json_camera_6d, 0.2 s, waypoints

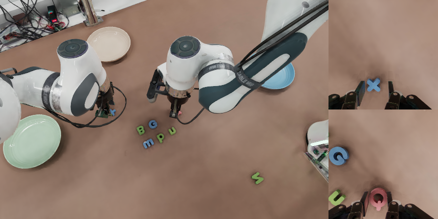R 45 3 809, -2 43 90, 24 -87 42, 31. L -207 -5 807, -3 40 92, 13 -91 40, 39. Camera 759, 1 -42 -91
{"right": {"position": [0.045, 0.003, 0.809], "rotation": [-0.970, -0.225, 0.089, 0.241, -0.874, 0.423], "gripper": 0.031}, "left": {"position": [-0.207, -0.005, 0.807], "rotation": [-0.991, -0.129, 0.026, 0.128, -0.908, 0.399], "gripper": 0.039}}

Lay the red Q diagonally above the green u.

{"right": {"position": [0.046, 0.001, 0.803], "rotation": [-0.971, -0.217, 0.102, 0.240, -0.877, 0.415], "gripper": 0.000}, "left": {"position": [-0.205, -0.002, 0.801], "rotation": [-0.994, -0.103, 0.044, 0.112, -0.900, 0.421], "gripper": 0.040}}
